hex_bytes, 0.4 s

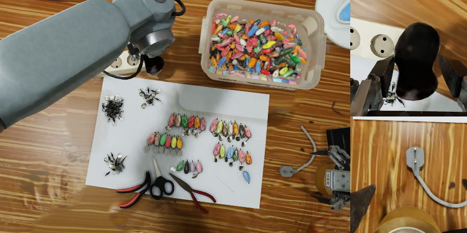R 368 689 -82, -34 94 1, 2 -1 100, 101. L -48 681 233, -4 99 11, 92 -1 39, 53. Camera 748, 3 99 10, 100 -3 0

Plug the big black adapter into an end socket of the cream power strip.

8008008008008008000007EF802872800800800E0B
